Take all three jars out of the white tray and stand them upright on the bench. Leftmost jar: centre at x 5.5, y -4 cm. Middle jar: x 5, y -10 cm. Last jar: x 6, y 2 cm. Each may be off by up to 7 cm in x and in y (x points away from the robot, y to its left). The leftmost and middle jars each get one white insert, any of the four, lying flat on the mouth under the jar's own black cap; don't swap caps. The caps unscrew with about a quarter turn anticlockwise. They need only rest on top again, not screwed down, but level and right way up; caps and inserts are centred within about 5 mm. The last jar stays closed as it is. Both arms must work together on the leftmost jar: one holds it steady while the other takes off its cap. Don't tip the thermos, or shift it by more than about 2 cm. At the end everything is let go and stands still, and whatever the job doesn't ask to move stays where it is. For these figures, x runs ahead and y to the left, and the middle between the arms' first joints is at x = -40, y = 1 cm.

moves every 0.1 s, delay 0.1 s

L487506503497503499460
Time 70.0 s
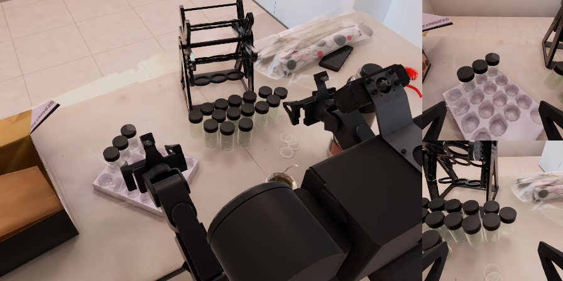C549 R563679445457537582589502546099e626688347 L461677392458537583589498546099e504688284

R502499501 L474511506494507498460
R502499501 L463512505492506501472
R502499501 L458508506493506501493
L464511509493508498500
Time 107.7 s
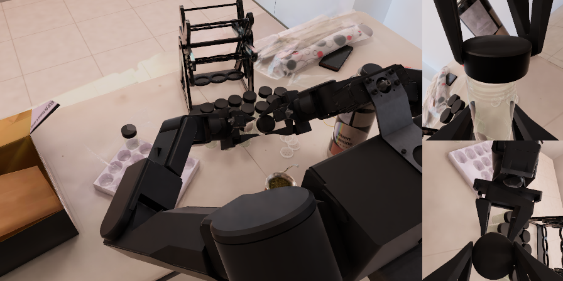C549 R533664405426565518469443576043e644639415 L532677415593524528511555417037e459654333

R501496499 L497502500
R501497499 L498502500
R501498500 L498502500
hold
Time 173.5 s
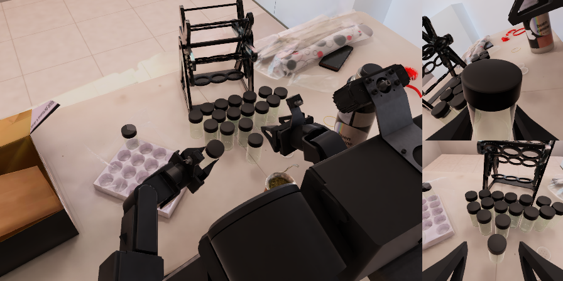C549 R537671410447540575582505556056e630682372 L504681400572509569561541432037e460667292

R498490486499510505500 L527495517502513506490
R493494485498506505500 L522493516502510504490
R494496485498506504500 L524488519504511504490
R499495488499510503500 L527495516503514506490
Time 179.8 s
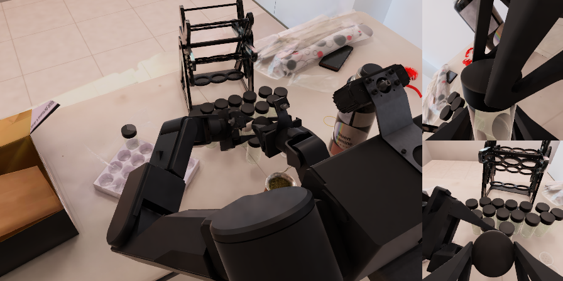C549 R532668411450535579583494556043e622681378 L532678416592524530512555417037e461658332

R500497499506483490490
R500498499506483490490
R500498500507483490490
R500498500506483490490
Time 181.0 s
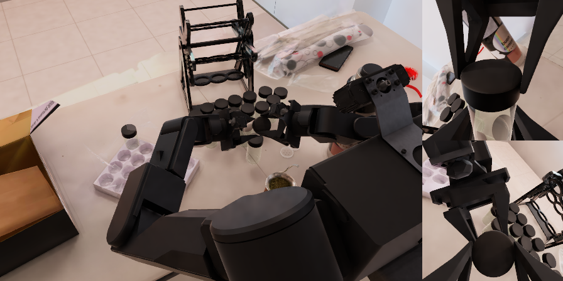C549 R531668409423550540514452587043e644651408 L532677415593524529512555417037e461658332

R500501502507484489490 L498501502
R499501502506484489490 L498502502
R499501503506484490490 L498502502
R499502503506484490490 L498501501
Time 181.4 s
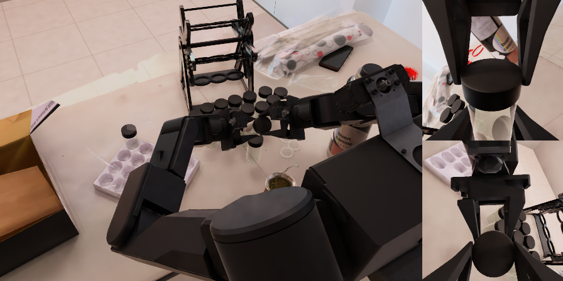C549 R532668409423558525485444582043e644640414 L532677415593524529512555417037e461658332

R500502503505484489490 L498501501
R501499501503491493490
R502495500e500497501
R504488493
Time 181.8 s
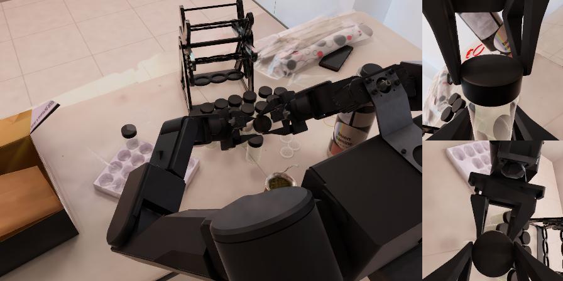C549 R532668408425565517468443576043e644633418 L532677416592524530512555418037e461658332

R506480489
R504484490 L497502500
R502491495
R500495500 L498501500
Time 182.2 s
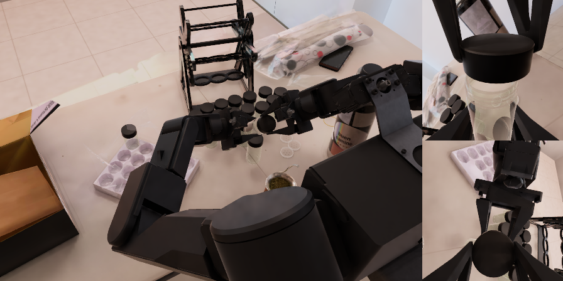C549 R533664405426566516467444576043e644633418 L533677415593524529512555417037e461658332

R500495501 L498501500
R500495501 L498501500
R500495501 L498501500
R500496500 L498501500
R500497500
hold
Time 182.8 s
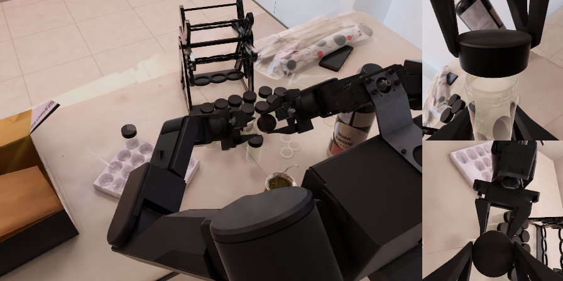C549 R534663405426565517468443576043e645633418 L532677415593524529512555417037e461658332

hold
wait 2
R504506503496507500490 L496503501497494497490
R509513505491513500490 L492507502495488493490
R513521502488515499490 L490510500494486490490
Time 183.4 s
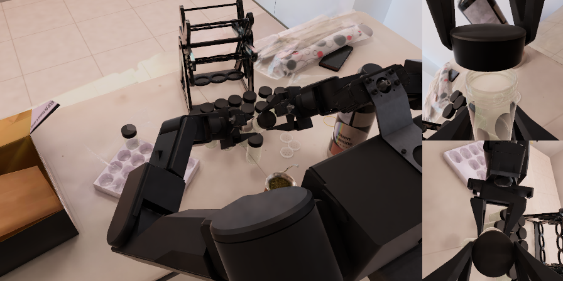C549 R534663408426564521476446581043e646634417 L530675418590521537520554419037e462660330

R514525500488515499490 L494521493492486490490
R512521501488514500490 L494518494493485490490
R513522501487514499490 L493513496494485490490
R513521503488515499490 L495510496494486489490
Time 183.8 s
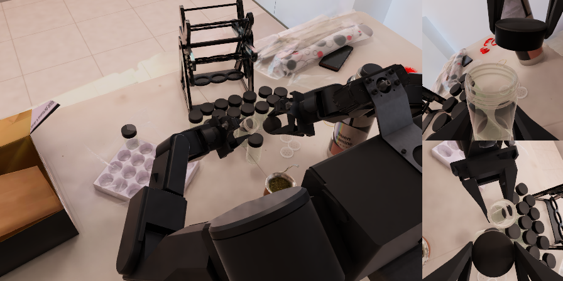C549 R539670410432568526495460592043e649639413 L525682418583516554544543421037e466668320

R513522503488515498490 L497509497495487489490
R513523502488515498490 L499510497495487490490
R511523503488515499490 L503509497495487489490
R510524501487515499490 L504507496496487488490
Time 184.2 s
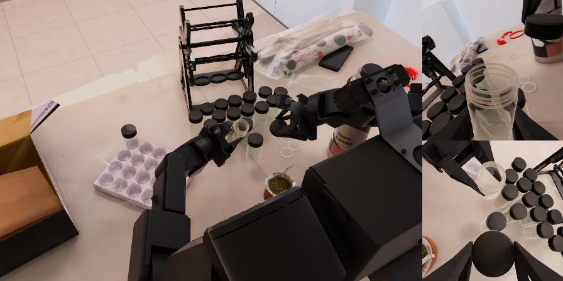C549 R544676413438573530516474595043e651644409 L519686419571512570564531430037e471674312

R509524502488516499490e500522484 L503508496495486488490
R507525502487516500490e498523484 L502509497495486489490
R506526501487516500490 L503508497496487489490
R506525503488515499490 L504507497496487489490
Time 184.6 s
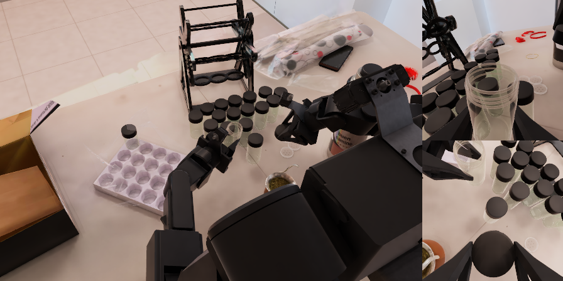C549 R548682415445577532538489592043e651649404 L515690419556510582580518443037e480680304

R504524501487515499490 L503508497495486489490
R505534501490511499490 L505510497496488489490
R505542502494506499490 L506512497497490490490
R509543502495504497490 L506511497498493493490
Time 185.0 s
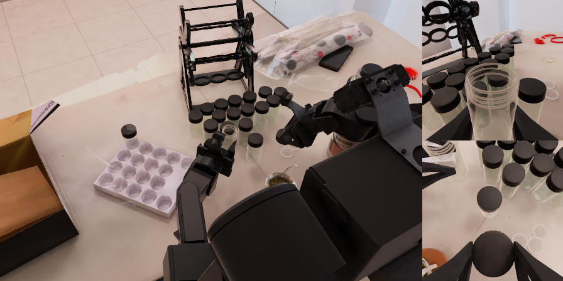C549 R550690416449580532551499586043e651654401 L513694420541509591591507458037e488684300

R505542501497502497490 L505516496498496494490
R500544500498501498490 L503523497498497495490
R499550498497501497490 L502529497497497496490
R501539494496500497490e494515488 L505523496496498497490
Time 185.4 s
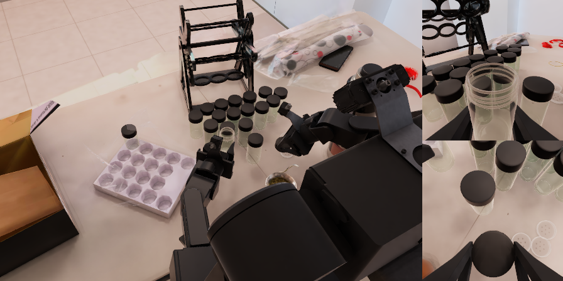C549 R550702419449580532552499585043e651657398 L511698420537508593593503463037e490685299

R501535493497500497490e495514488 L508521496497499497490
R500531496 L510520496499500497490
R500531498 L510524496498500497490
R502528496498501498490 L509521497498501498490
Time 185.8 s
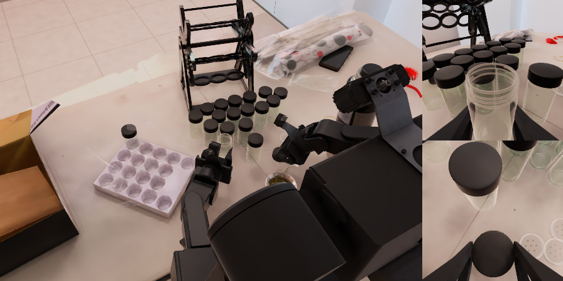C549 R549710419449580531552500585043e649660396 L510704419535508593593502464037e491685299

R502526495498501497490 L511516498
R501523494498500498490 L511513498
R499521492 L510510499
R501521491498500498490 L510508499
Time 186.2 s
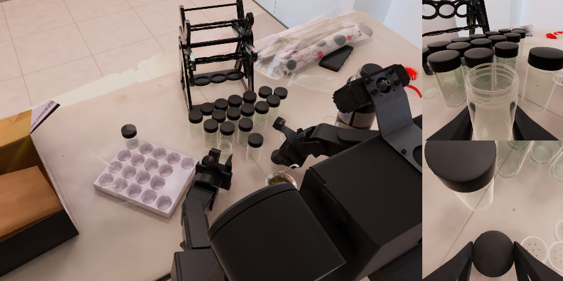C549 R549715420450580532553499585043e648661395 L511709418536510593593501464037e491685299

R501521490497500498490 L510509500
R500521490498499498490 L510508501
R501521491498499497490 L510509501
R501519490498499497490 L509505502
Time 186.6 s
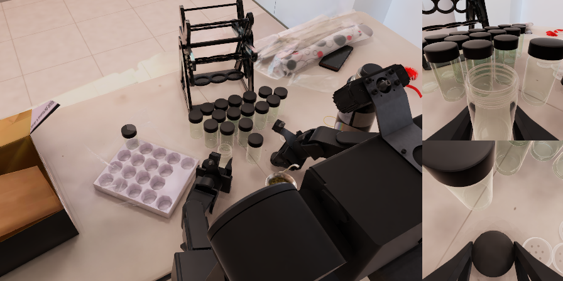C549 R549718420450580532553499585043e648662394 L511712418536510593593501464037e491685300

R500515491 L509502502
R500513491 L509502502
R501512491 L509502501
R500512491 L509502501
R500512491 L509502501
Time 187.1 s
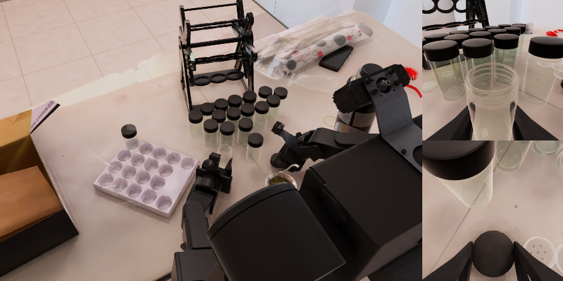C549 R549719420450581532553499585043e647663394 L511712418536509593593501464037e491685300

R500510492 L508502501
R501505496 L505502500
R501502499 L502501499
hold
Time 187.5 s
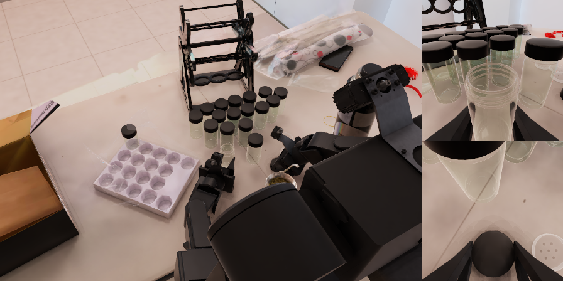C549 R549721418451582530552500585043e647663393 L513712419537509593593500463037e492686301

hold
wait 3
R500500500499500500517 L501501500500500500521
R500500500499500500517 L500500500500500500522
R500500500500501500516 L500501500500500500520
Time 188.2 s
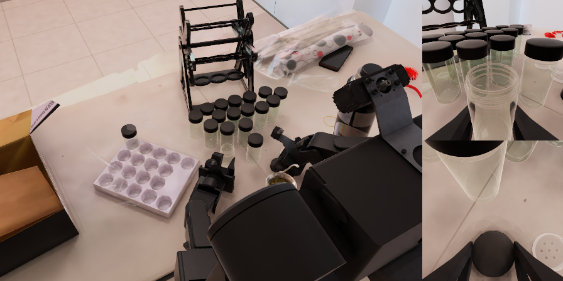C549 R549721418451582530552500585056e647663393 L513712419537509593593500463054e492686301

L500500500
hold
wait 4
R500493500 L498494495
R500487500 L496489490
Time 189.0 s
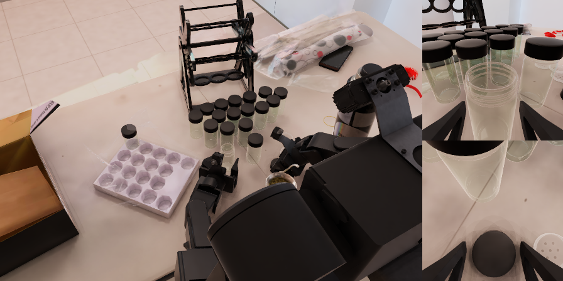C549 R550722418452582530553500585059e647663393 L513713419537510593593500463057e492686299

R500478503 L490478478498500501500
R499471506501501502500 L482474466496499502500
R502472514502505502500 L473473464494499505500
R503474519503507502500 L472474469492499506500
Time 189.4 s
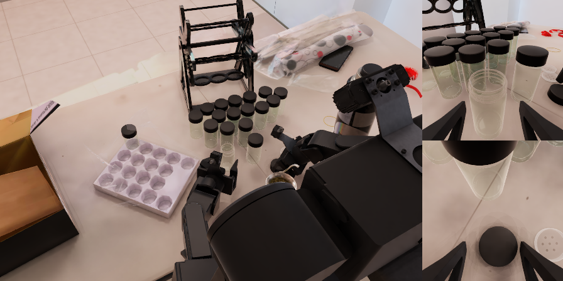C549 R550717417453583530555501583059e647663393 L510706409537519591593497463057e491685291

R502478518502506502500 L473472476494499506500
R502482518502507502500 L468477487496499505500
R504484522502509502500 L462486495496500503500
R503486521502510502500 L457490502496499504500
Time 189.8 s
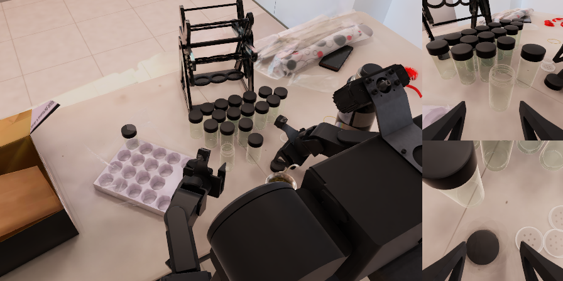C549 R552713422457583535564500577059e647663393 L501700403537529589593497463057e485683286

R502487521502510501500 L450489510496498505500
R500489518501509502500 L451489512496498504500
R500489521502510502500 L452492511496498504500
R503489523502511501500 L452493509496498503500
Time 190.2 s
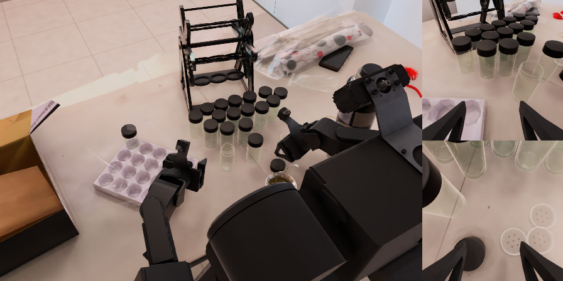C549 R554711427462583541574501568059e646664393 L487697407535535587593498464057e476679289

R503491523502510501500 L451493509495497504500
R503491524502510501500 L450492510495497504500
R505492524502511500500 L452490510496498503500
R504491524502511500500e490505500 L450492509496498503500
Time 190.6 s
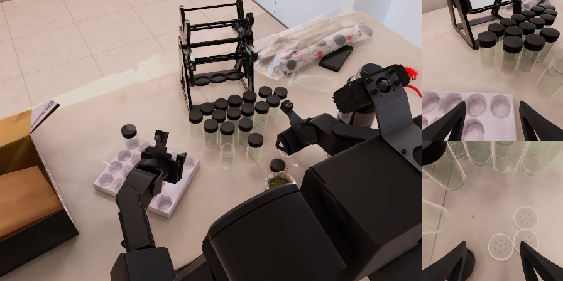C549 R556710433468583546582500557059e644665393 L473695411533542585594498465057e468673295

R503492524502511501500e490505500 L450493509495497504500
R504493523501511502500 L451493508494497504500
R506495522501511500500 L454491509495498503500
R506492524502511500500 L453492509496498503500
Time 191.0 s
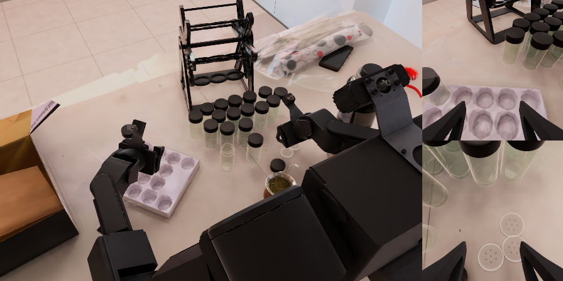C549 R558710439475583550590500544059e641667392 L458693414530549582594499466057e460667301

R503494522502510501500 L452493509495498503500
R503497520502509501500 L453495508494497503500
R504499519502508500500 L456494508495497503500
R503498515501506500500 L467495504496498502500
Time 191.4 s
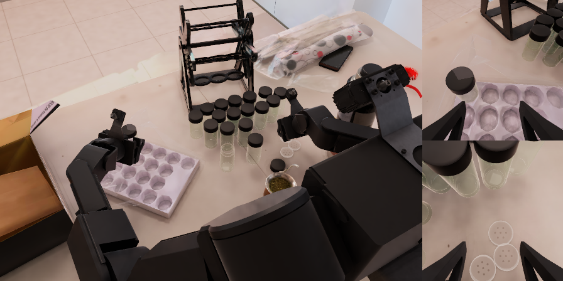C549 R559711443481583553594500534059e638668393 L444692419529554579594499467057e453659309

R502501513501504500500 L477502507497498501500
R501504512502503501500 L484505510
R501506510 L489506512
R502506507 L495502513
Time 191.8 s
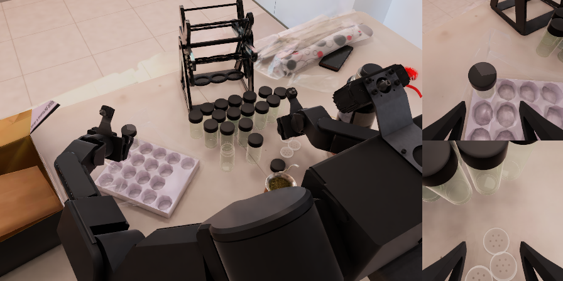C549 R560712447482581555595500531059e636669393 L438694422526557578595499469057e451655315

R503506505 L498501511500500500500
R503506504499502500500 L496501509
R503507502 L495499509
R502507502 L497499509500500501500
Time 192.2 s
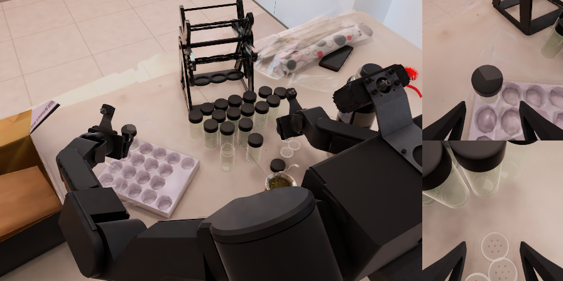C549 R560714447483581556595499530059e635670392 L437696425526557578595499468057e451653319

R503507502 L497498509
R503505503499502500500 L498498508
R503503502 L497496505
R501501502 L498495503
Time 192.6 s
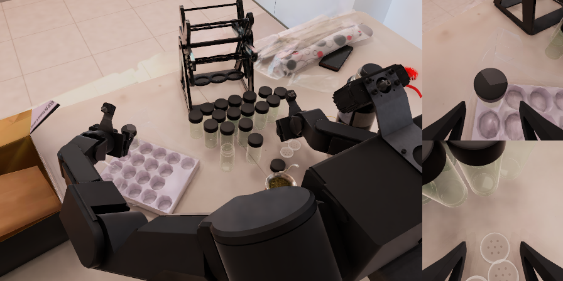C549 R560716447483582555595499530059e635670392 L437697427526558577595500468057e451651322

R502500503 L498495502
R502500503 L498495503
R502500503 L498495502
R501500502 L498495502
L499497501
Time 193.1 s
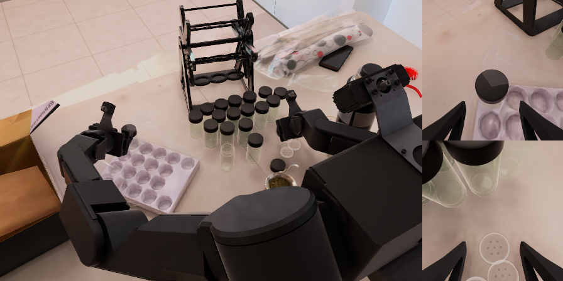C549 R560716448484582555596500529059e635671392 L437697427526557578595500468057e450651322

L499497501
L499498501
hold
hold
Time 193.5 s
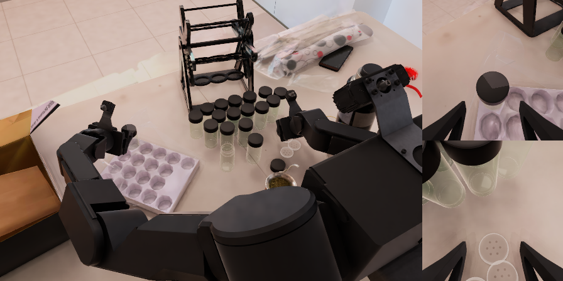C549 R560716448484582555596500529059e635671391 L437696428526557578595500468057e450651322

hold
hold
Re497509488
Re493517476
R501503497e490522468
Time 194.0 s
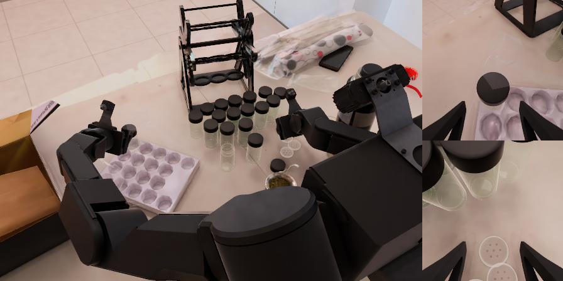C549 R559715449482581555596501529059e634673388 L437696428526557578595500468057e450651322

R504505497e489521467
R506500502e486521466
R505499502e484519468
R503503497
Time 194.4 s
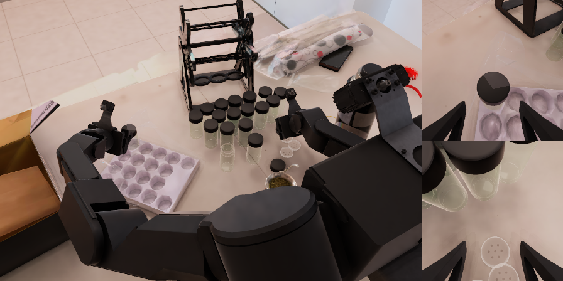C549 R559715449482581556596502529059e630679380 L437696428526557578595500468057e450651322

R504505497
R506502500
R503500501
R500501498
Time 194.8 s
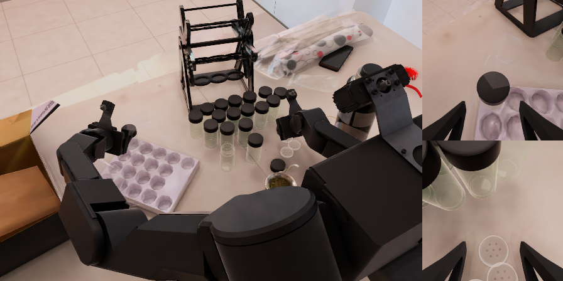C549 R560716449483582555596500528059e629681376 L437696428526557578595500468057e450651322

hold
hold
hold
hold
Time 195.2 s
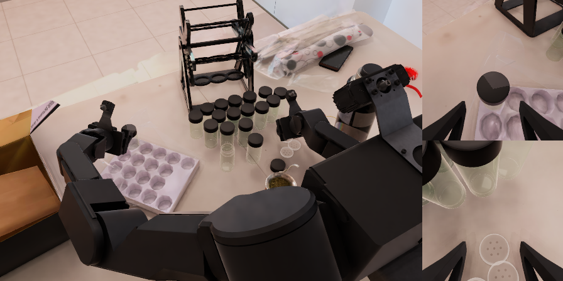C549 R560716448483582555596500529059e628682375 L437696428526557578595500468057e450651323

hold
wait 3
R500504500 L502505503
R500509499 L503509507
R501513498 L505511511
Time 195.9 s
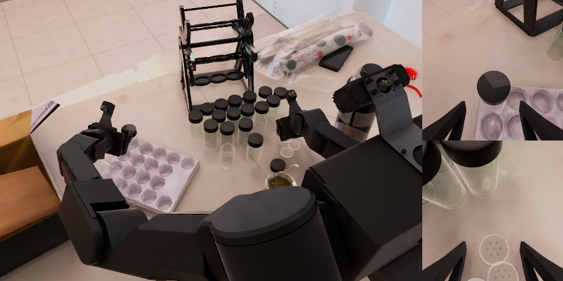C549 R560717448483581556596500529059e628682374 L436698428525558578595501468057e451650324

R502514497 L507507514
R502510498 L506504510
R501509498 L504504507
R500509498 L503505506
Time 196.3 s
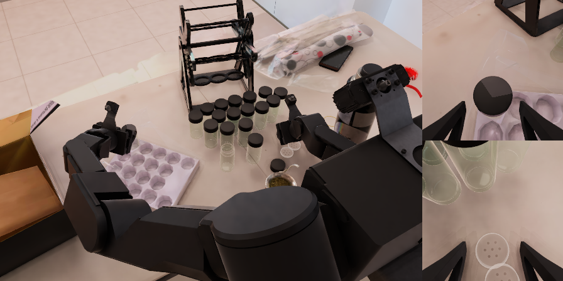C549 R561720448484581556596499529059e628682373 L438701431526557578595500468057e451649328

R500510498 L504503508
R500508498 L504500507
R500505498 L504501507
R500502499 L503503507
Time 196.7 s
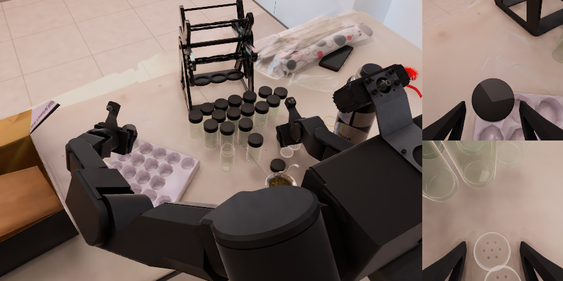C549 R561722447484582556596499529059e628683373 L438702433526557578595500468057e452648330

R500502499 L504502507
L504500505
R499502499 L503499503
L502499502
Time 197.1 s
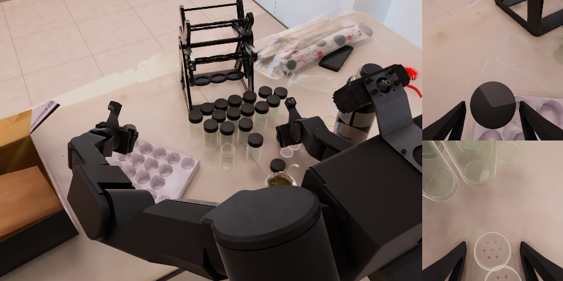C549 R561723447484582555596500529059e628683373 L439703434526557578595500468057e452647332

L502499502
L502499502
L502499502
L502499502
L502499501
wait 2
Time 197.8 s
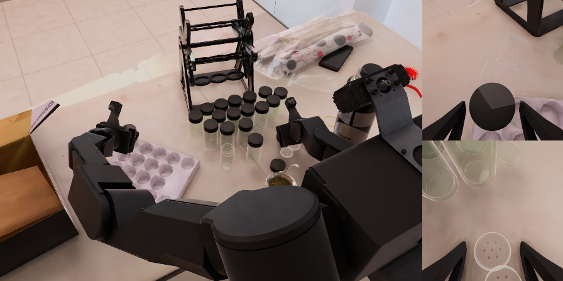C549 R561723447484582555596500529059e628683373 L439703434526558578595500468057e452647332

R500501499500500500470
R500501499500500500470
R499501499499500500481
R500501499499500500494
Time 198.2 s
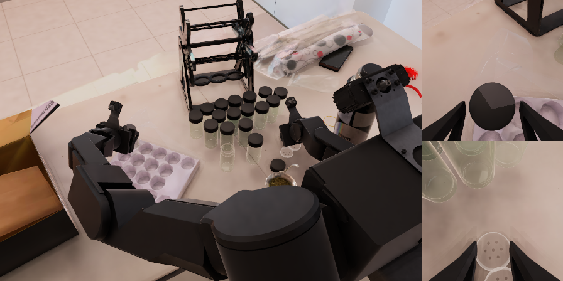C549 R561723448484581556596500528035e628683373 L439703434526558578595500468057e452647332

R499500500500500500494
R499500500500500500494
R499500500500500500504
hold
R499492500
R500484500
